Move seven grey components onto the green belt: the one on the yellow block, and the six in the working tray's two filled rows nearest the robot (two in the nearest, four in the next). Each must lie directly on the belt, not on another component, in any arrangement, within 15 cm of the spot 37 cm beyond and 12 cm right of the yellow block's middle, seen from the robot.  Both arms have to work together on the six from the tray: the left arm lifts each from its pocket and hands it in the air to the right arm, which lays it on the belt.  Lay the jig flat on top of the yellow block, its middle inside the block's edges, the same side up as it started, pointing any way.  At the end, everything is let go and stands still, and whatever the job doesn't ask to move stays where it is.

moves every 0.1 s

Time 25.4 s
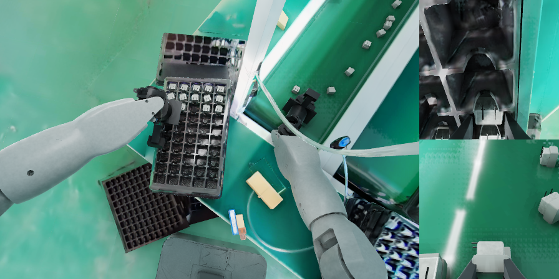C578 R587737340551536578584500445017e569659206 L465704311503598519402500518024e382621235

R498502501 L499509496499500500494
L499508496499500500494
L499507496
L500504497
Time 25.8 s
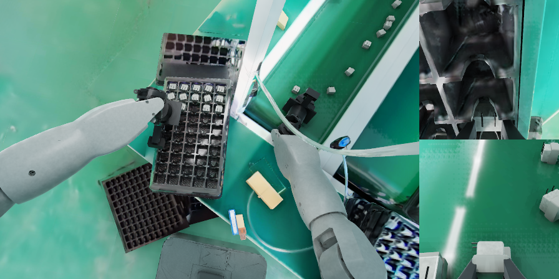C578 R587737340551538577584500445017e569658206 L465706310504598518402500518018e382621235

L499504497
L500500500
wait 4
R500500500500500500514 L500500500500500500494
R500500500500500500514 L500500500500500500494
R500500500500500500510 L500500500500500500491
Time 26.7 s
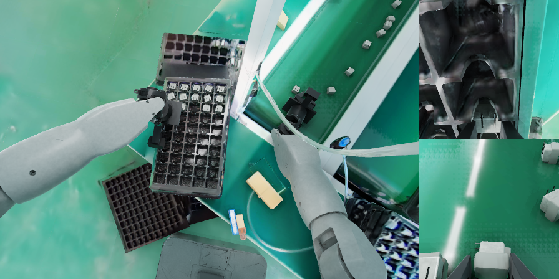C578 R587737340551538577584500445029e569658206 L465706310504598518402500518017e382621235

L500500500501500500494
L500500500501500500494
L500500500500500500504
hold
R501497498501500499500 L500498501
